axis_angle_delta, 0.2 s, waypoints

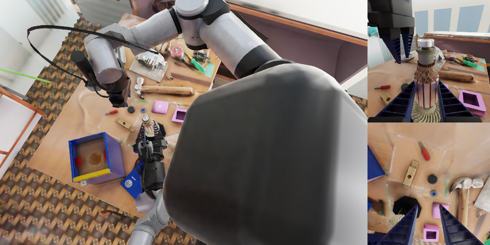R 441 -247 142, 10 2 -100, 17 -99 0, 42. L 330 -184 137, 42 -91 0, -91 -42 1, 38. Camera 131 17 889, 9 -31 -95, -96 -29 0

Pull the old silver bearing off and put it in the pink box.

right position: -1.0 0.9 5.4; rotation: 0.08 -0.82 0.57 0.7; gripper: 4.0
left position: 0.0 0.0 0.0; rotation: 0.10 0.91 -0.41 0.1; gripper: 0.0
